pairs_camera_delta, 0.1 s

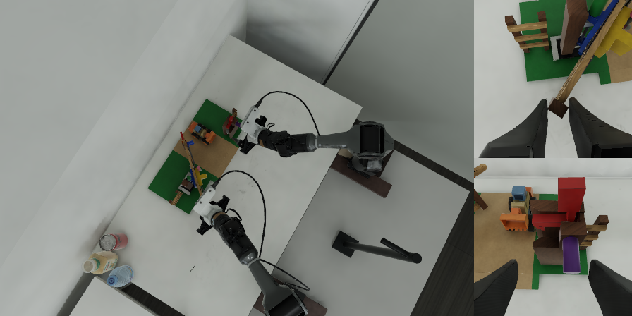R 17 -92 1358, -59 -24 78, 52 -84 14, 68. L -104 171 1296, -40 -17 90, 62 -77 13, 20. Camera 1440, 0 -17 -99

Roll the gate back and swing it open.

R: rotation rx=+0.0 ry=+0.0 rz=-0.1 grip=-1 | L: position x=+20 y=-14 z=+2 rotation rx=+0.2 ry=-0.8 rz=-5.0 grip=-2
